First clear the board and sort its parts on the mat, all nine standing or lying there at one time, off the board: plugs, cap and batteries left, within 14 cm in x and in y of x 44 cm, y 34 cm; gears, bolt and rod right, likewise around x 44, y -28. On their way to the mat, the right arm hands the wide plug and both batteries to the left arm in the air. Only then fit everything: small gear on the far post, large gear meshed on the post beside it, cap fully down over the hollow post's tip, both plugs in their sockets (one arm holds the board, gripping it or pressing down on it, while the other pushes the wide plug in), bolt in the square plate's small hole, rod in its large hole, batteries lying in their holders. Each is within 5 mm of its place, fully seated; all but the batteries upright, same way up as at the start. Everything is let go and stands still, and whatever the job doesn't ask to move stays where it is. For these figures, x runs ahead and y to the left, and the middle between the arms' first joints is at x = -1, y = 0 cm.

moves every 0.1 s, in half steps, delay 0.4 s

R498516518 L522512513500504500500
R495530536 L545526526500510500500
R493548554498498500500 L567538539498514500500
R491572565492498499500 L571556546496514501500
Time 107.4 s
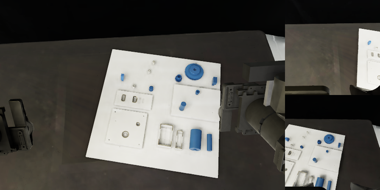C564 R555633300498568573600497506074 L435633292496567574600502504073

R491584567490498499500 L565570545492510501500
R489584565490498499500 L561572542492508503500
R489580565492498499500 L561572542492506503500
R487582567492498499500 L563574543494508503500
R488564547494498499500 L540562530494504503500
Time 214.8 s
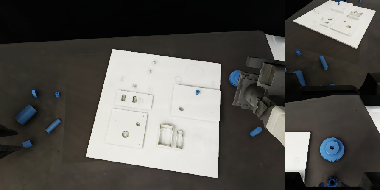C564 R581679330513576564598497482034 L421670291579550535539503408042

R401466483504476501500
R406472479504478501500
R434474481504484501500
R440476482504486501500
R446474483506486501500
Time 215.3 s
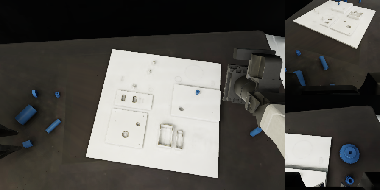C564 R566670330505574567600497495034 L421670291579550535539503408042

R446474485506486501500
R445472487508488501500
R451468491508488501500
R467468494510492501500
R478472497510496501500
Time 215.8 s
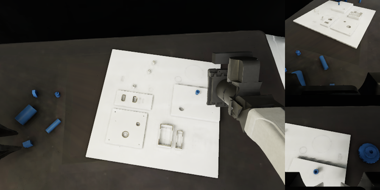C564 R555672328499575566600497505034 L421670291579550535539503408042

R484478496510496501500
R484480500512496502500
R481480504512496502500
R481478508514496502500
R480476511514496502500
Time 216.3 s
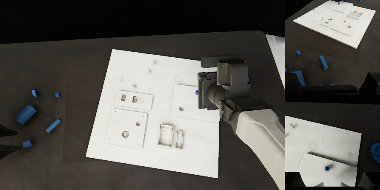C564 R550673326496576565600497509034 L421670291579550535539503408042

R483476510514496502500
R483474510514496502500
R483474510512496502500
R483474508512496502500
R485472508512496502500
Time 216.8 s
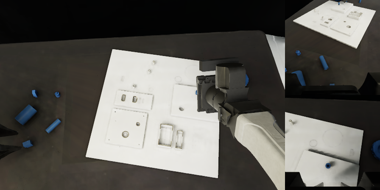C564 R550675325496576565599497510034 L421670291579550535539503408042

R485472508512496502500
R487472508510498501500
R491474507508498501500
R497480506506500501500
R499488504
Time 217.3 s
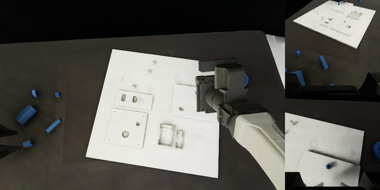C564 R549675325495575566599497511034 L421670291579550535539503408042

R502496502
hold
hold
R498500518
R495500538
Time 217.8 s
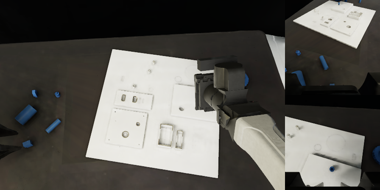C564 R547672326494572569599497512034 L421670291579550535539503408042

R493504552
R493518554
R495538536492500501500
R498550516488502500500
R499550506490502501500
R501544506492502499500
R501538508
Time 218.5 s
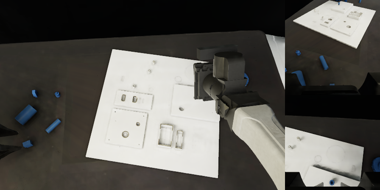C564 R546669335493569572599497511034 L421670291579550535539503408042

R499540506
R500544502494500501500
R500548500
R501552496494500499500
R503554492490502499500
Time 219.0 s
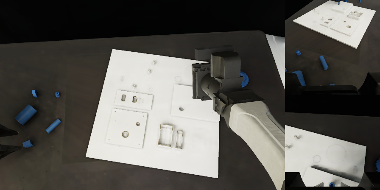C564 R546672335494571571599497511034 L421670291579550535539503408042

R503554490488502498500
R501548492490502501500
R501546492490500501500
R501546492490500499500
R501542490490500499500
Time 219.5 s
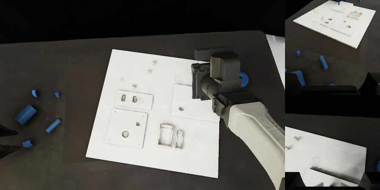C564 R546673336494569572599497511034 L421670291579550535539503408042

R503528492492502499500
R500510498
hold
R500496502
R500496502
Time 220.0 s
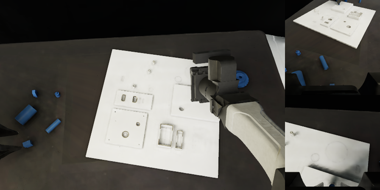C564 R546679335494572569599497512034 L421670291579550535539503408042

R500496502
hold
R500496502
R500496502
R500496502
hold
R500496502
R500496502500500500472
R500496502500500500472
R502496502500500500484
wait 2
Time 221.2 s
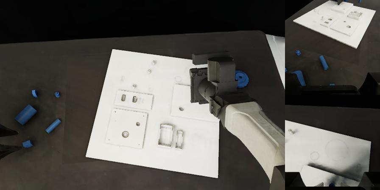C564 R546679335494573569599498511022 L421670291579550535539503408042

hold
R502478500 L500482502500496500500
R500458500 L501464504500494502500
R506432497 L506462517496484503500
R511408493502502500500 L510460530495474505500
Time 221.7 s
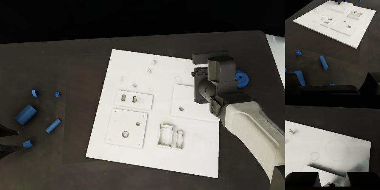C564 R546679335494573568599498511009 L421670291579550535539503408042

R513396492 L513460536497472510500
R536408475506508501500 L515468538497470510500
R562434458506514501500 L511478542495466509500
R585464441500522500500 L505488541494464511500
R572492445496518499500 L497488534496472512500
